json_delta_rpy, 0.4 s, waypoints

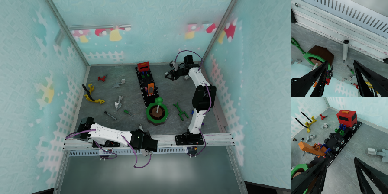R 477 -180 168, 31 72 -62, 77 -57 -28, 61. L 8 22 111, 34 -16 -93, -32 91 -27, 59. Camera -148 6 953, 48 0 -88, -2 -100 -1

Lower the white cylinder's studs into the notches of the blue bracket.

{"right": {"position": {"x": 0.1, "y": -0.1, "z": 0.0}, "rotation": {"roll": 0.1, "pitch": -0.1, "yaw": 0.0}}, "left": {"position": {"x": 1.2, "y": 10.0, "z": -32.0}, "rotation": {"roll": 1.6, "pitch": -0.2, "yaw": 0.9}, "grip": 0.64}}
